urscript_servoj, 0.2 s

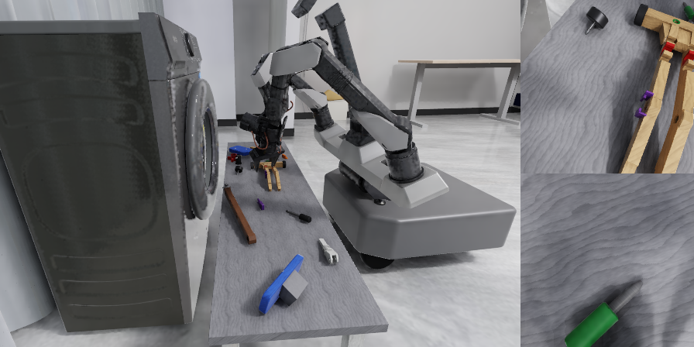R joints 18 121 -28 -27 -7 37, 225 -256 320, 2 0 -100, -36 -93 0, 50. L joints -34 118 -60 -5 -11 38, 310 64 403, 5 -47 -88, -94 -33 12, 55. Camera 451 1023 770, -12 -92 -37, -99 13 -1
servoj([0.3220, 2.1153, -0.4873, -0.4726, -0.1261, 0.6454]) # right
rq_move(110) # right
servoj([-0.5994, 2.0565, -1.0528, -0.0858, -0.1843, 0.6701]) # left
rq_move(96) # left

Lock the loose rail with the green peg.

servoj([0.3164, 2.1152, -0.4854, -0.4747, -0.1171, 0.6404]) # right
rq_move(224) # right
rq_move(92) # left
